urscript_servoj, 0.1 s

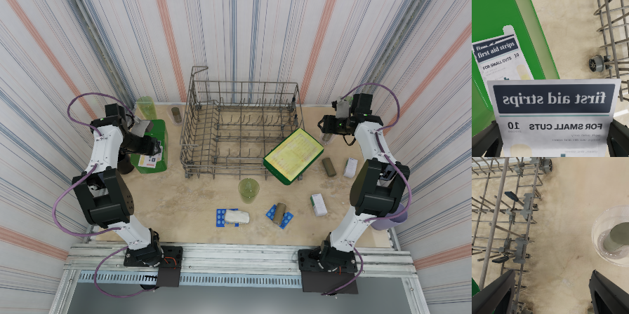R joints -10 105 88 -37 -22 -5, 479 -332 185, 61 27 -75, 11 -96 -26, 55. L joints 16 96 82 -62 20 23, 356 352 169, 32 -24 -92, -19 -96 19, 74. Camera -165 10 952, 54 1 -84, 2 -100 0
servoj([-0.1748, 1.8330, 1.5427, -0.6478, -0.3863, -0.0792]) # right
rq_move(101) # right
servoj([0.2810, 1.6695, 1.4301, -1.0842, 0.3424, 0.4058]) # left
rq_move(48) # left

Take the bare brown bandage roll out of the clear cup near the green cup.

servoj([-0.1509, 1.9772, 1.6949, -0.7481, -0.2270, -0.0429]) # right
rq_move(103) # right
servoj([0.2382, 1.8267, 1.6104, -1.1684, 0.1981, 0.2467]) # left
rq_move(60) # left
